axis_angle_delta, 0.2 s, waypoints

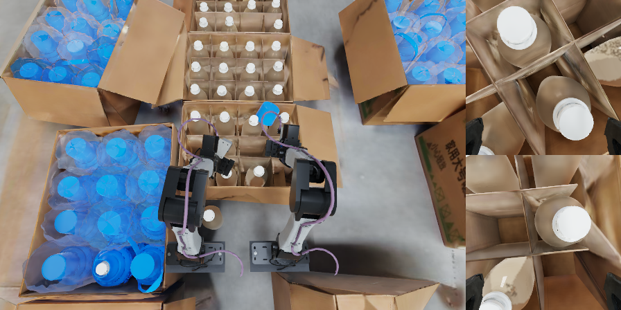R 414 -194 444, 43 -6 -90, -11 -99 1, 89. L 365 69 437, 36 -21 -91, -48 -88 2, 89. Camera 57 27 1388, 33 -1 -94, -1 -100 1

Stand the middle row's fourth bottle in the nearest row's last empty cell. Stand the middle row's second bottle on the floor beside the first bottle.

right position: 1.4 -1.6 -0.5; rotation: -0.02 0.32 -0.95 1.4; gripper: 9.0
left position: 4.5 -0.5 -0.1; rotation: 0.06 -0.15 0.99 9.9; gripper: 9.0
